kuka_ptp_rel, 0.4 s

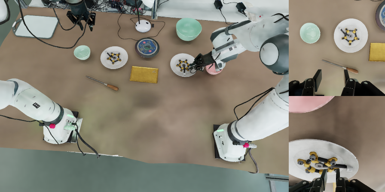R joints 27 15 -11 -139 77 139 37, 447 -293 79, 2 62 -78, -100 -4 -5, 22. L joints -28 -18 4 -125 2 106 -26, 422 352 384, 0 0 -100, 2 -100 0, 46. Camera -230 -12 1044, 40 3 -92, 9 -100 1

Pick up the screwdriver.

R: PTP_REL {A1 0.21, A2 -0.02, A3 -0.28, A4 0.00, A5 -0.06, A6 -0.10, A7 0.02}
R: GRIP(21.5)
L: GRIP(45.4)
